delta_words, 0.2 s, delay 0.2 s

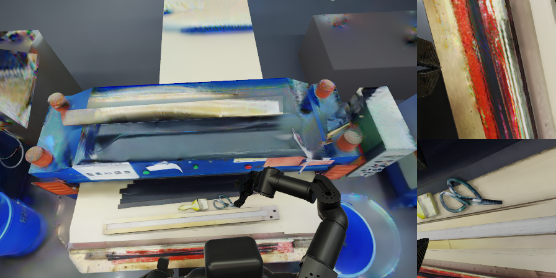R 113 1322 329, -44 88 -16, -8 -21 -97, 88. L -232 1466 -29, 8 94 32, 98 -1 -20, 0. Camera 1450, -1 89 46, 100 1 0

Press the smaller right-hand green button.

R right 44 up 21 near 16 cw 7 close 1 L left 3 up 7 away 39 tipaway 2
